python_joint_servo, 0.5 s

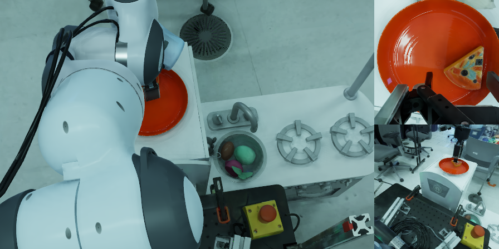R joints 32 24 -31 -118 15 136 69, 580 17 51, -3 0 -100, 97 22 -3, 73. Camera 98 -22 1068, 34 -4 -94, -11 -99 0
arm.servo_j([0.557, 0.411, -0.543, -2.066, 0.262, 2.369, 1.203])
arm.gripper.move(0.073)

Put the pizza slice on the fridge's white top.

arm.servo_j([0.519, 0.475, -0.502, -2.077, 0.321, 2.468, 1.133])
